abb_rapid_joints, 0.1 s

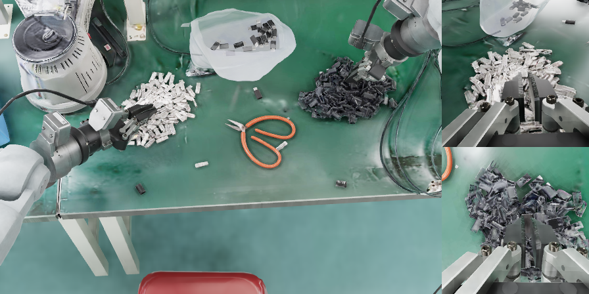R joints 33 67 -99 23 66 -18 -71, 729 -249 60, 18 34 -92, 88 -48 0, 10. L joints 9 -45 35 -70 -56 7 28, 697 130 33, 60 -69 -41, -76 -65 -1, 6. Camera 86 31 1068, 45 -2 -89, -5 -100 0
T_ROB_R: MoveAbsJ [32.7,67.3,-98.8,23.2,66.1,-18.0,-70.5], vmax, fine, tool0;
T_ROB_R: g_MoveTo 9.8;
T_ROB_L: MoveAbsJ [8.7,-44.6,35.4,-70.2,-56.3,7.3,28.4], vmax, fine, tool0;
T_ROB_L: g_MoveTo 6.4;

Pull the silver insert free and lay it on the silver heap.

T_ROB_R: MoveAbsJ [32.1,67.8,-99.0,21.5,66.0,-18.2,-70.7], vmax, fine, tool0;
T_ROB_R: g_MoveTo 0.0;
T_ROB_L: MoveAbsJ [9.4,-44.6,35.1,-70.5,-57.0,7.6,26.9], vmax, fine, tool0;
T_ROB_L: g_MoveTo 0.0;
